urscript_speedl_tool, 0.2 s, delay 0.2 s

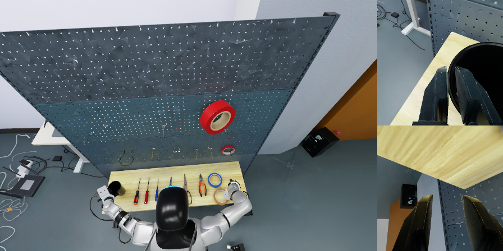R 291 1092 396, 32 81 48, -72 -12 68, 30. L -520 1058 350, -45 51 73, 84 -1 53, 9. Camera 1198, -1 77 63, 100 1 0

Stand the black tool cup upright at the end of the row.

speedl(in_tool([0.000, 0.000, 0.000, 0.00, 0.00, 0.00]), a=5) # right
rq_move(160) # right
speedl(in_tool([-0.028, 0.003, 0.012, 0.02, -0.11, 0.09]), a=5) # left
rq_move(255) # left
